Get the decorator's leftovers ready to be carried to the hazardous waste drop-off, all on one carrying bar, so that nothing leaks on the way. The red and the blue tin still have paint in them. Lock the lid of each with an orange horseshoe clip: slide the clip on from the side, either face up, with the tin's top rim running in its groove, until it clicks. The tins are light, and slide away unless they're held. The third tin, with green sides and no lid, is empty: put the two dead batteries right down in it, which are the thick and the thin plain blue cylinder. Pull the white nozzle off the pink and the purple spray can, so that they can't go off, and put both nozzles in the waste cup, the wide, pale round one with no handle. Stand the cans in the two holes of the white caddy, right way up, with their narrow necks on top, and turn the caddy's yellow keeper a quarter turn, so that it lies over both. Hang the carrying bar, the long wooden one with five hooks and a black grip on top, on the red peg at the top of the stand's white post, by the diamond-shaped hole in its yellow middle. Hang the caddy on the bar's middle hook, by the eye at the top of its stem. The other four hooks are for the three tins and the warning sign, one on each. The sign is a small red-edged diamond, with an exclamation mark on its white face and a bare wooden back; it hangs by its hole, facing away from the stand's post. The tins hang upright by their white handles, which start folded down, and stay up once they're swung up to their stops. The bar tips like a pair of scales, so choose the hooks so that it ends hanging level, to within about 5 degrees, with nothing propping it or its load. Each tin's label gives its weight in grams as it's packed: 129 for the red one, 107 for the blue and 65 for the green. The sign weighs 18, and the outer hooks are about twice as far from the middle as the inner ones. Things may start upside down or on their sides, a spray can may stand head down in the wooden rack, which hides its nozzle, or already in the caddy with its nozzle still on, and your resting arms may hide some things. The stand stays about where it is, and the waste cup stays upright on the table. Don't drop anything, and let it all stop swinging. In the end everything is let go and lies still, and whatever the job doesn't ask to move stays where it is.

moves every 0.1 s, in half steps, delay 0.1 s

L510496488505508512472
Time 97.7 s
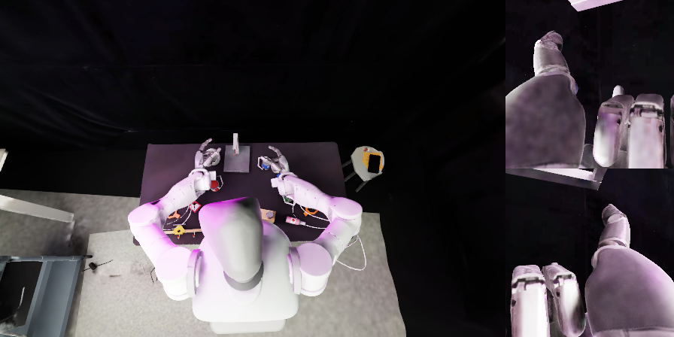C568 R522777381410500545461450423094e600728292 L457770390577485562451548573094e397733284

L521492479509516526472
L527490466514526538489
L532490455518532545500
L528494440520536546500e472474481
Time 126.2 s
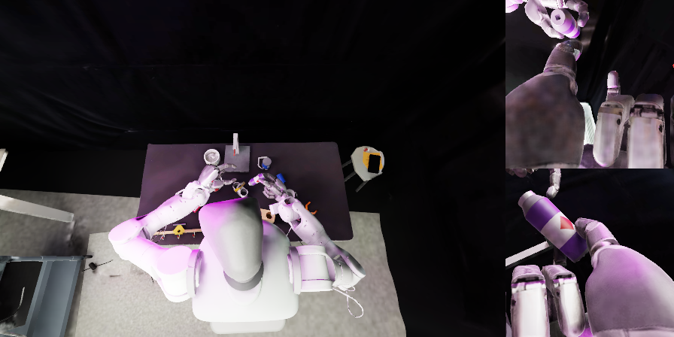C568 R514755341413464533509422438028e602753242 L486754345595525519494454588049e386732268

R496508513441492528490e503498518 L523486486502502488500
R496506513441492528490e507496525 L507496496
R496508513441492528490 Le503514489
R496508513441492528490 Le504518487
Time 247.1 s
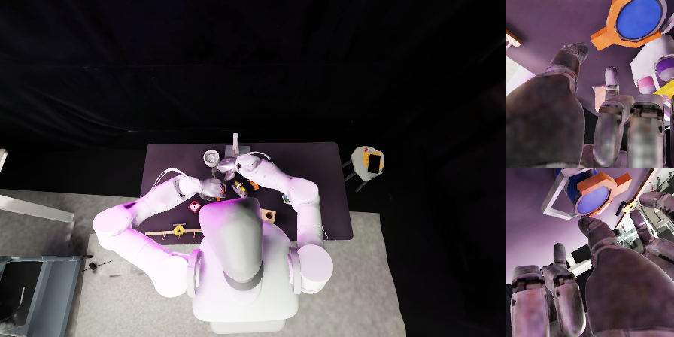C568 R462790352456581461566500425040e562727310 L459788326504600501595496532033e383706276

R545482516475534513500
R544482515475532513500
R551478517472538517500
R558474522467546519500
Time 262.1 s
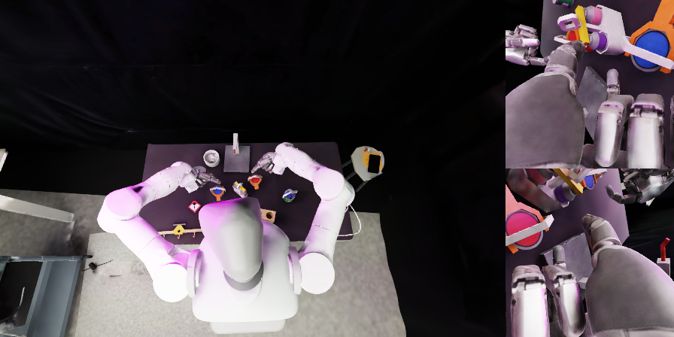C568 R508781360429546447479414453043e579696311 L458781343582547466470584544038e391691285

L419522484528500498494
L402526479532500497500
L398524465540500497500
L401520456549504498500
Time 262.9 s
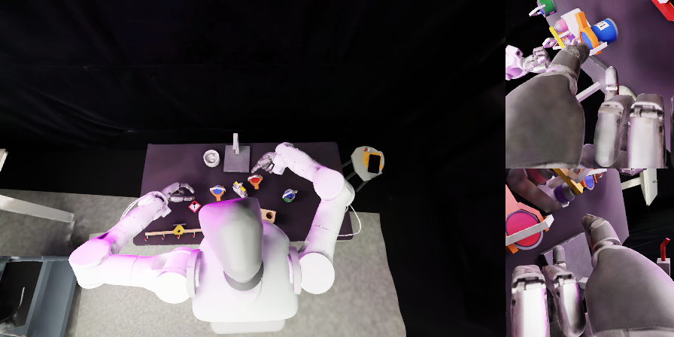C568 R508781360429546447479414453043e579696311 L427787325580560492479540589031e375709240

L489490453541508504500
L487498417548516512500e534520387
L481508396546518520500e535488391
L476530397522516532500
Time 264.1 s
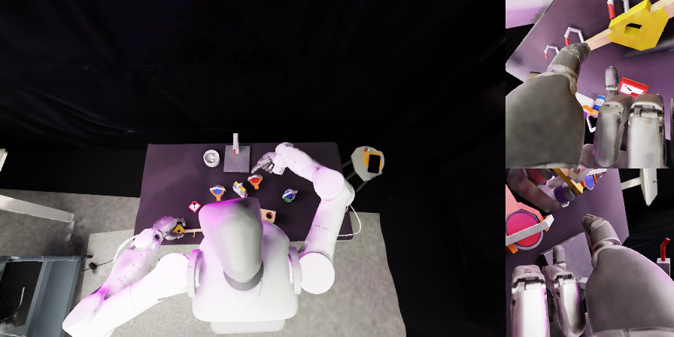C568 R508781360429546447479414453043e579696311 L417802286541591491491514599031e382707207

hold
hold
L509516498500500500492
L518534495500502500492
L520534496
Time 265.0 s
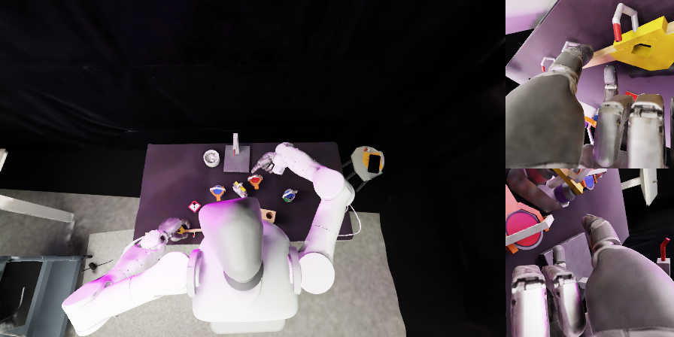C568 R508781360429546447479414453043e579696311 L421810285541591490492514599023e378707216

L500510500
L500506500
hold
hold
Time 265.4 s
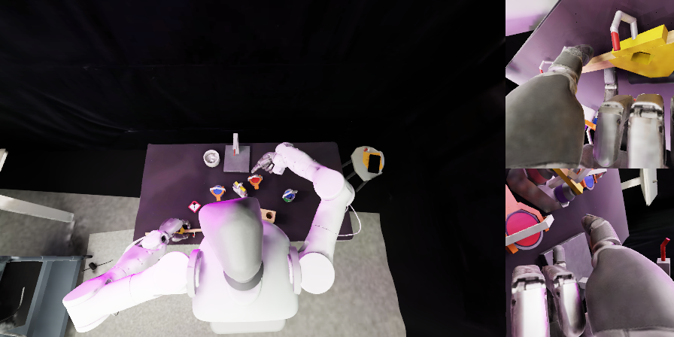C568 R508781360429546447479414453043e579696311 L421811285541591490492514599023e377707218

hold
L500500500500500500478
L500500500500500500478
L500500500500500500493
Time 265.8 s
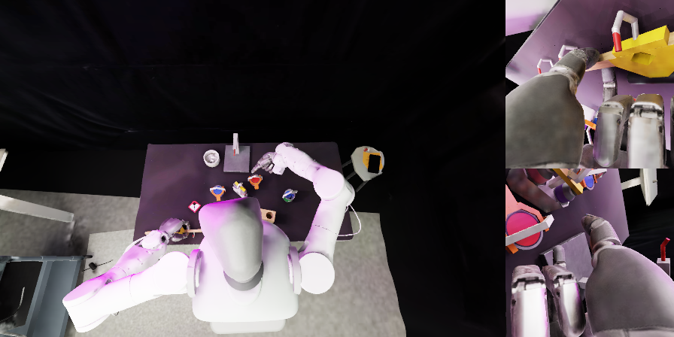C568 R508781360429546447479414453043e579696311 L421811285541591490492514599010e377707218

L500500500500500500493
L500500500500500500493
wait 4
R470490495505498504493 L501472502
R442482493508498509493 L501442504502502501493
R413466483509506513500 L513432527512514510493
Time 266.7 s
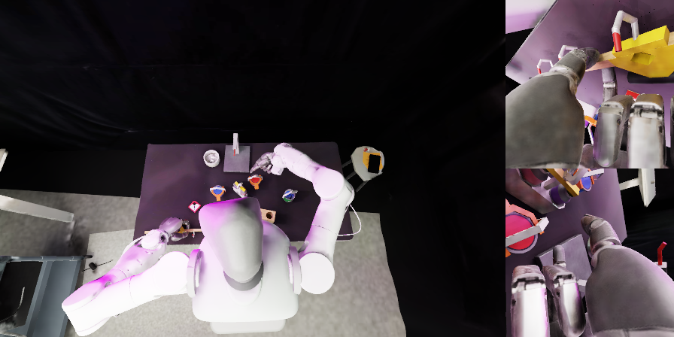C568 R502779359428546448482415450039e578694311 L421805286541591491493513599010e378706216

R400456472509514517500 L524434551520526518493e498484506
R402446458507526519500e502466494 L544432569526536516493e486492533
R410442446503538520500e509468492 L559434574530544511493
R420442441499540516500 L571438577534550504493
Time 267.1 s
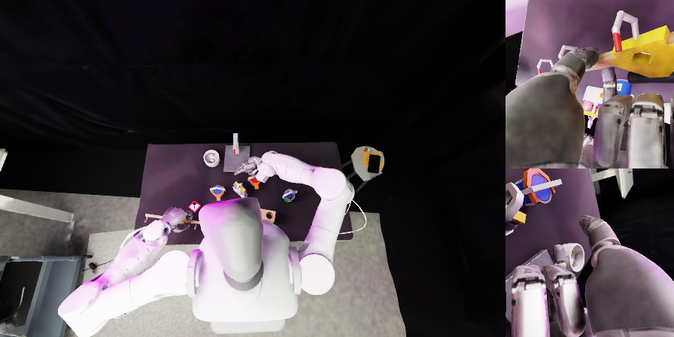C568 R481769351414537465484415450039e578691311 L430790300529596500518495598010e377705218

R427444437497540511500 L576442575534552500493
R446458450496530507500 L580442574533552495493
R463472464496520505500 L582444575533552493493
R482488482497510503500 L581444566531550488493
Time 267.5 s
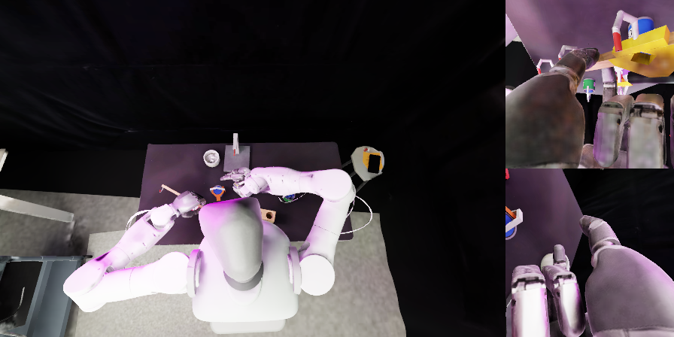C568 R469760340406530486479413456039e579689310 L447778316534593512552471580010e374708235

R495496494 L579446557527548485493
L564458538518536482493
L548468521510526482493
L522484509505514491493
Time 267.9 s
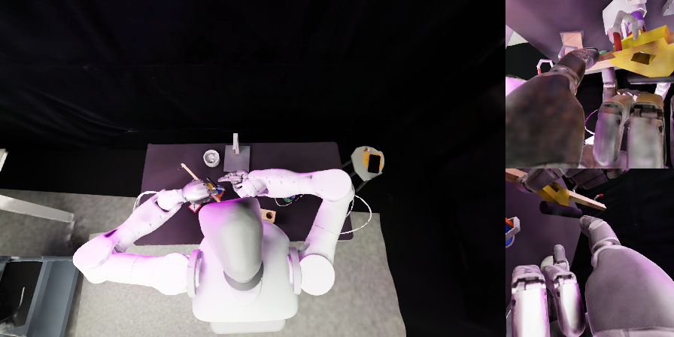C568 R468759339405529486479412457039e578690311 L460769324549586513567453558010e374709251

L506496502
hold
hold
R478508498
R456516495
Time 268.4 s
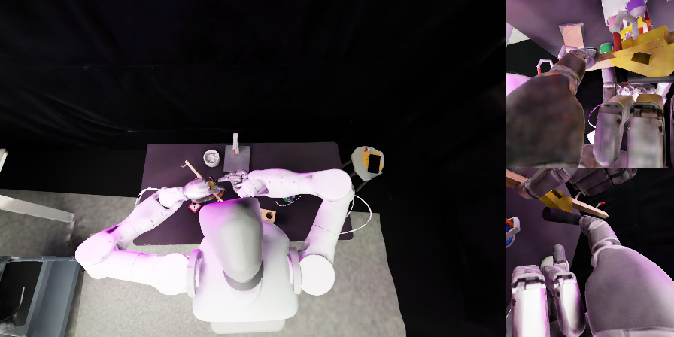C568 R467760340405530487478412457039e576690311 L461768324550586513567453557010e375709253

R452516492
R456514493
R474508496
R492504498
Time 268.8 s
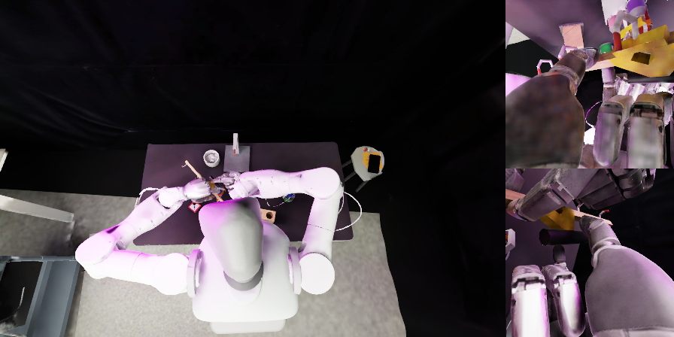C568 R458762338406530486479412457038e570693314 L461768324550586513567453557010e375709253

hold
hold
R500500500501500498463
R500500500501500498463
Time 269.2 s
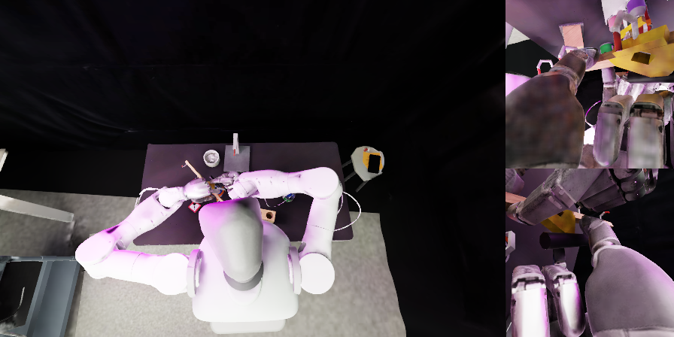C568 R458763338406530486478412457013e569693314 L461768324550586513567453557010e375709253

R500500500500500500490
R500500500500500500490
R500500500500500500490
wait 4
L500500500500500500524
L500500500500500500524
L500500500500500500516
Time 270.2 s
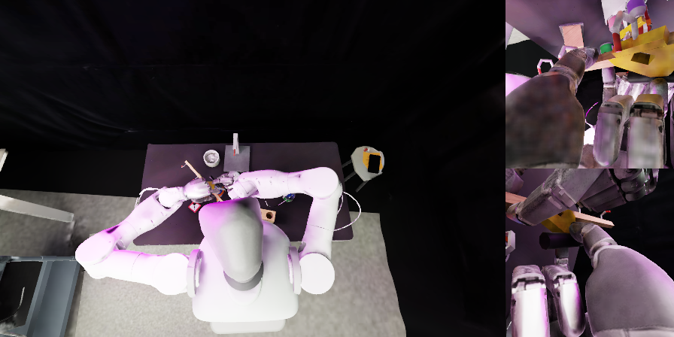C568 R458763338406530486478412457013e569693314 L461768324550586513567453557026e375709253

hold
hold
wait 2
L488478498
L475456494
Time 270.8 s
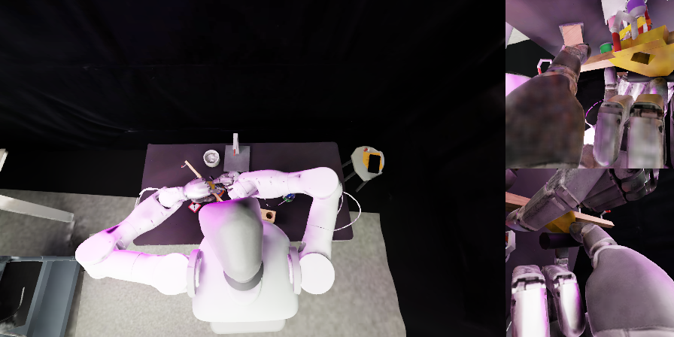C568 R458763338406530486478412457013e569693314 L460766324550586513568452556028e375709251

L471456493
L475462494
L486480498
L496496499
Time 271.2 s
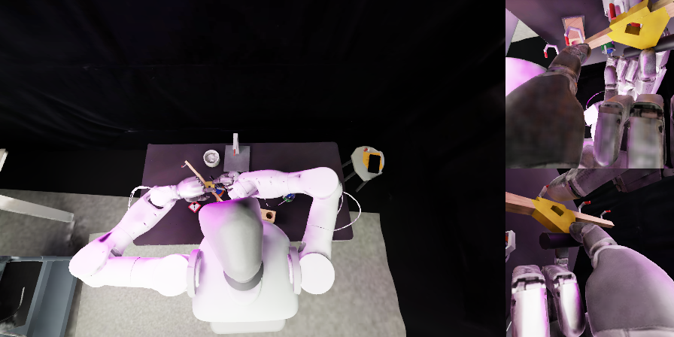C568 R458763338406530486478412457013e569693314 L455759323550586513567452556028e374708246

hold
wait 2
R512496508511498493490 L490490514491484502500
R524492518520496483490 L480478525484470504500
R535482537526484476490 L463490525475474522500
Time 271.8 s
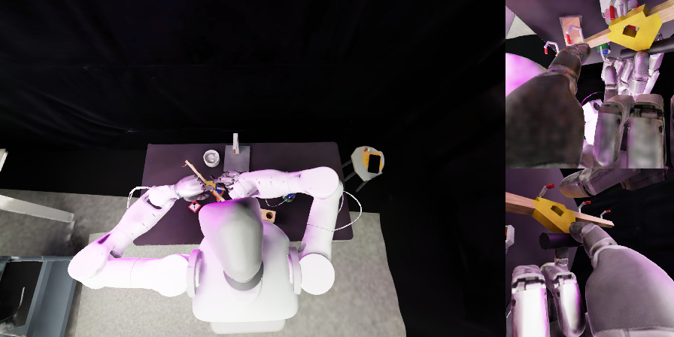C568 R461762340408537488474417451013e569688313 L453757326547587513561457566028e374708245

R541472552529472473490 L450508521468482538500
R545464566529464471490 L455514510469494541500
R546462570529460471490 L461518499472504540500
R546464570529458471490 L482506484482512526500
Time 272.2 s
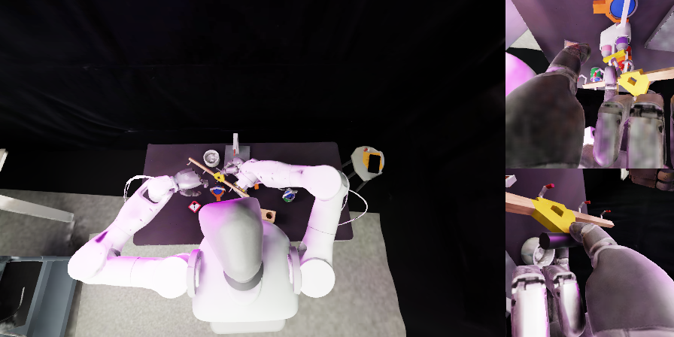C568 R470755353422558476474436427013e566676310 L443760328519598493564493576028e374706248

R546466568528456471490 L499492475490516514500
R541476558526458476490e474468490 L501494484496510507500
R536484548527460481490e477480493
R526492531520470487490
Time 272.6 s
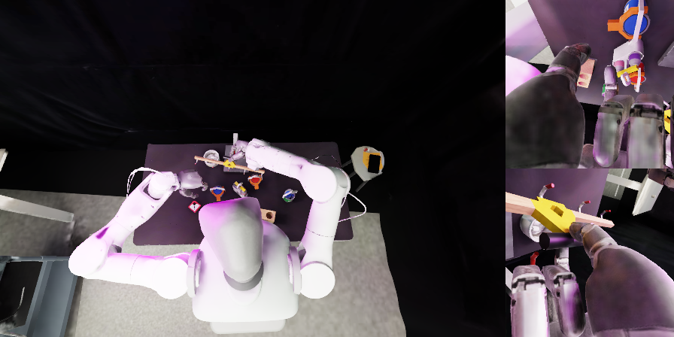C568 R479749366444577469491457410013e563669308 L443759324512599488570500571028e374706250

R517496520513480491490
R508500509506490495490
hold
hold
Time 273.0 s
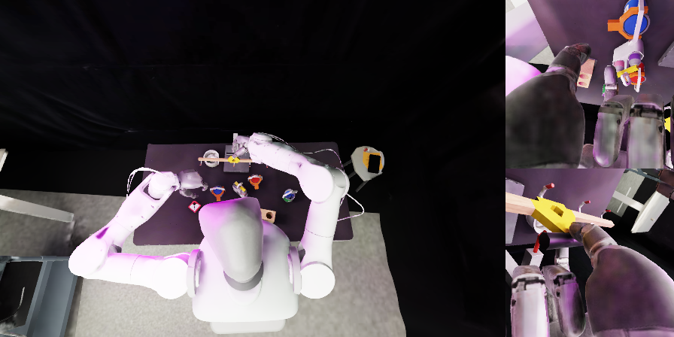C568 R481749369449580469497462407013e561668308 L443759324512599488570500571028e374706250

hold
R501504511
R502506521
R501506523
R499506523
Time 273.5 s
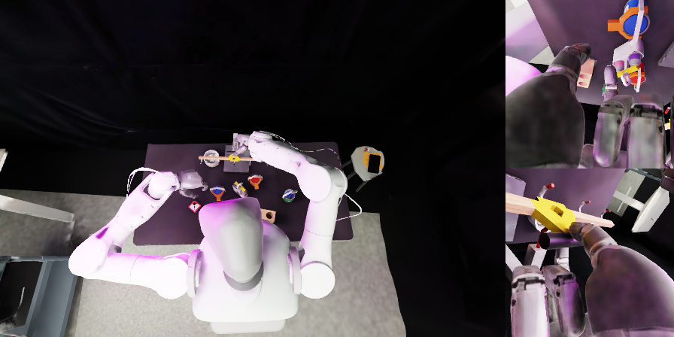C568 R481750372449580469497462407013e560670309 L443759324512599488570500571028e374706250

R499508523509500498490
R500510521517500499490
R500508515535500500490
R500506506552500499490
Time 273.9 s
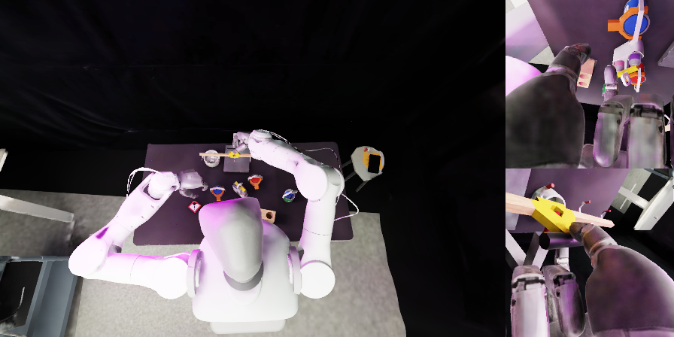C568 R481752376450584481497477403013e559671309 L443759324512599488570500571028e374706250

R502506507544500501490
R501510511529500500490e505508504
R500508506515500500490
hold
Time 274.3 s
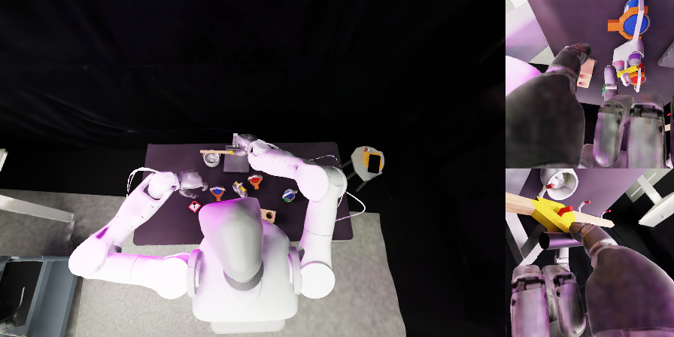C568 R481753378450586502497501400013e560670309 L443759324512599488570500571028e374706250

hold
hold
R502500501500500500521
R502500501500500500521
R500500500500500500515
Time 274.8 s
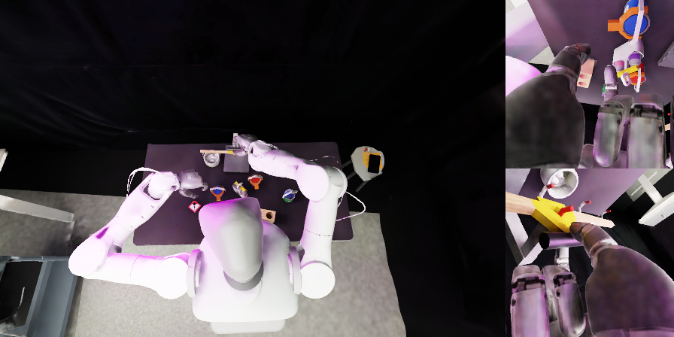C568 R482753378449586502497501400027e560670309 L443759324512599488570500571028e374706250

hold
hold
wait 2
R510476501
R521452500
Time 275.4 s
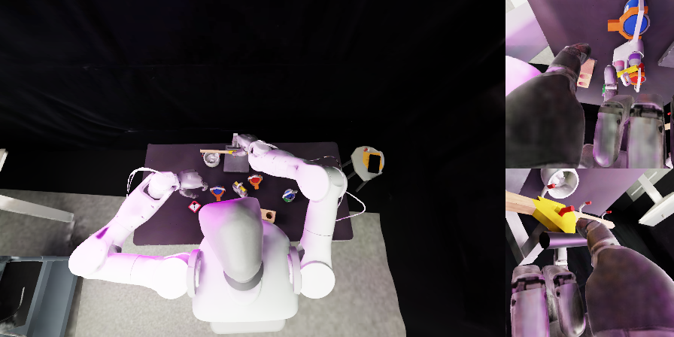C568 R482751378450586501498500400029e561669308 L443759324512599488570500571028e374706250

R523448501
R519456499
R510476501
R504492501
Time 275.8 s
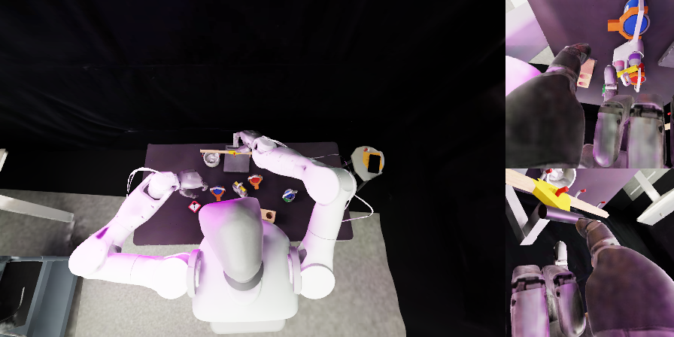C568 R486743378450586502498501400029e565664305 L443759324512599488570500571028e374706250

hold
hold
R520494489507488504534 L500500500500500500531
R540486477519474508534 L500500500500500500531
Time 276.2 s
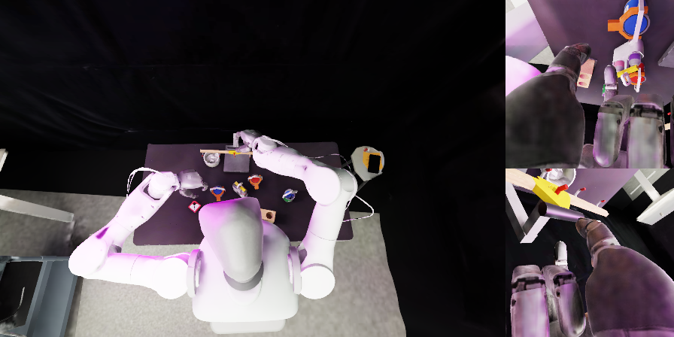C568 R487742377449586501502503400046e568664304 L443759324512599488570500571042e375705252

R551484461527462506518 L526506516498502506516
R550488446530452503500 L551512532498504512500
R544494438533448495500 L579520542499506510500
R539500432536448490500 L598526550498504506500
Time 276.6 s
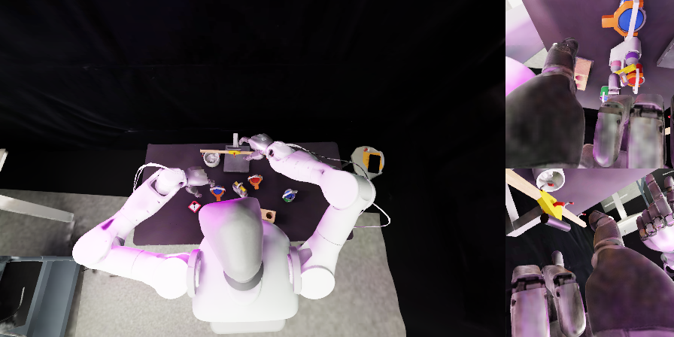C568 R498740366447585502535524409062e578662299 L453761331506599488571505570057e378705263

R534502429537446488500 L607530548499500498500
R530504428535446487500 L609532547500498492500
R528504427536448486500 L606536538500498492500
R526506426536448486500 L600540528500498492500
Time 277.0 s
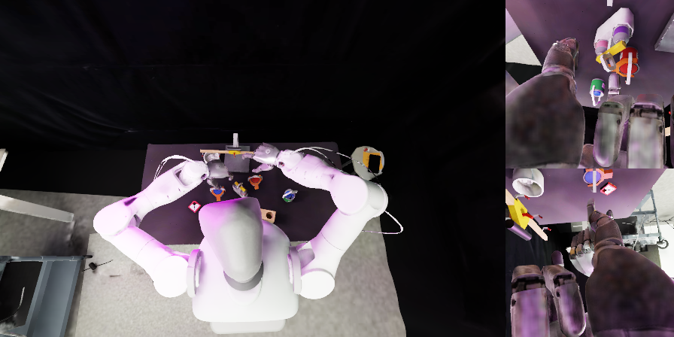C568 R504742350454589506569540440062e583658294 L475768341509599487570503571057e388706282

R523510430536446484500e527496479 L576534517500498494500
R521512431536446484500e533502481 L554526508
R513516435534448485500 L528512504
R509520436534448483500 L508502500
